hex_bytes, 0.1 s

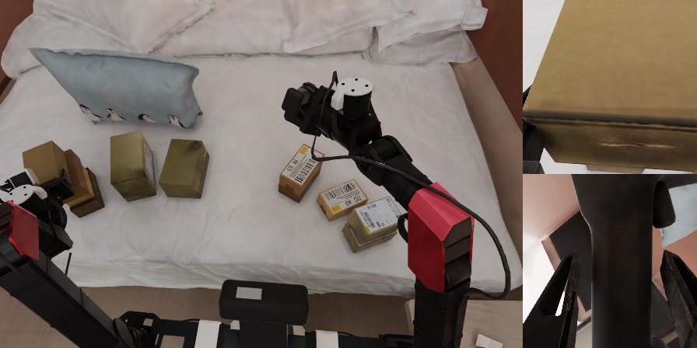R 82 488 499, -45 27 85, -40 79 -47, 44. L -589 683 407, -48 25 84, 86 -4 50, 78. Camera 919, -2 85 52, 100 2 0

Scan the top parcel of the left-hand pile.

800800800800800800FFF7FD852754814761775A02
